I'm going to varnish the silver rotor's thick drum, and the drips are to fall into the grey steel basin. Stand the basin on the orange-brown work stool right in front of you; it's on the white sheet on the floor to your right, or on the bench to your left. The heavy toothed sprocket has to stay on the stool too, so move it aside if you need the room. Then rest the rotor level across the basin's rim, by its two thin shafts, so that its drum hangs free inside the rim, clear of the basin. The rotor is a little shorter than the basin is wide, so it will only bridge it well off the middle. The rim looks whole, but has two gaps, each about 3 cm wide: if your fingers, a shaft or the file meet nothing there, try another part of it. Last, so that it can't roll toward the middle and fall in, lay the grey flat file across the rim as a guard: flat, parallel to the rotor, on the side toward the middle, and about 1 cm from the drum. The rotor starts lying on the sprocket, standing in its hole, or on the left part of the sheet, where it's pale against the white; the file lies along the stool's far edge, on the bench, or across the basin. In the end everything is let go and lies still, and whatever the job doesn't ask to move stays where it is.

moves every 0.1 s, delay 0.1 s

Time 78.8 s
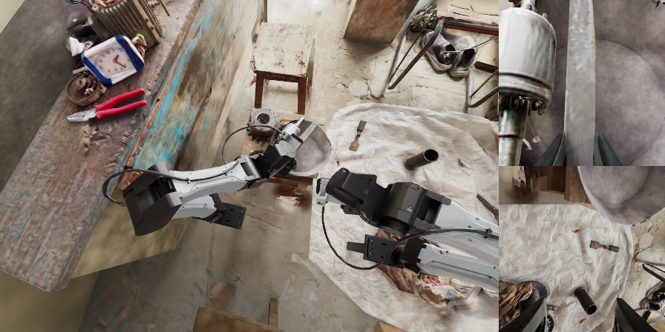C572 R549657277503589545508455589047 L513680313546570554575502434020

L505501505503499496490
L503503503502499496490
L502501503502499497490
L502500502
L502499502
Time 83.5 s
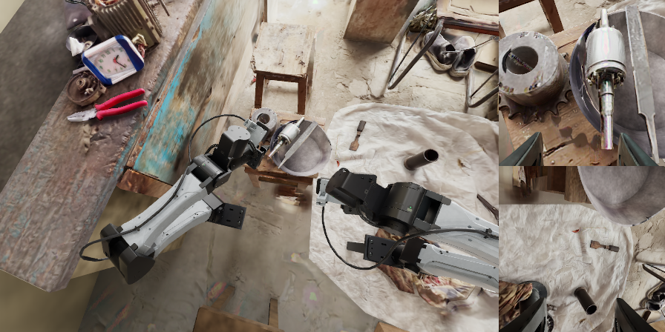C572 R549657277503589545508455589047 L490663315548566557577500436050

L499504498
hold
hold
hold
hold
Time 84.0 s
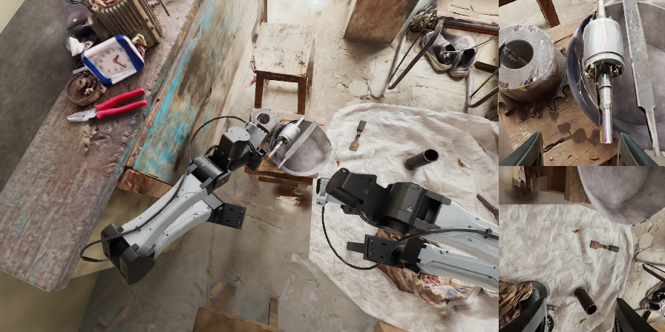C572 R549657277503589545508455589047 L489664315549567556575500434050

hold
hold
hold
hold
hold
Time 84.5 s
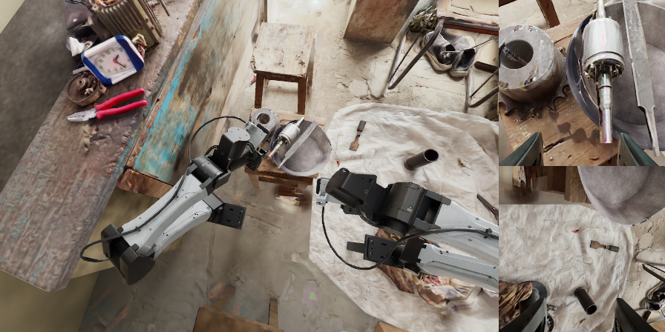C572 R549657277503589545508455589047 L489665315549567556575500434050

hold
hold
hold
hold
hold
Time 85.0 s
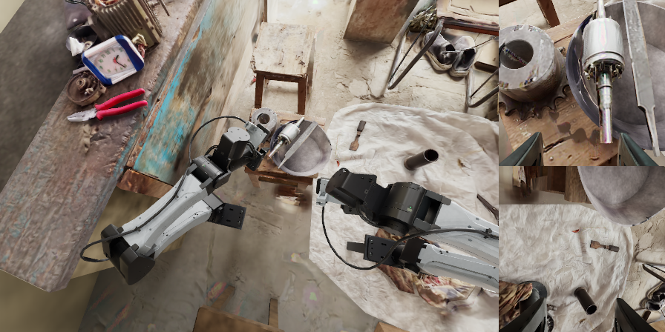C572 R549657277503589545508455589047 L489665315549567556575500434050

done
